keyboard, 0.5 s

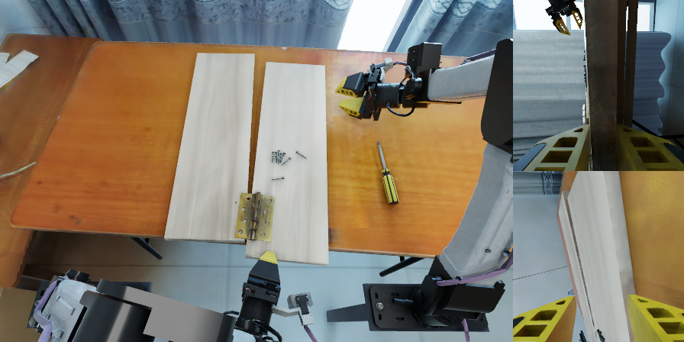R 212 563 503, -83 43 36, 39 90 -18, 41. L 24 612 118, 26 12 96, -2 99 -11, 19. Camera 620, 0 89 46, 100 0 0

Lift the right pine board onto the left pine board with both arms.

R> x1 L> d1 r2 s1 i1 x19
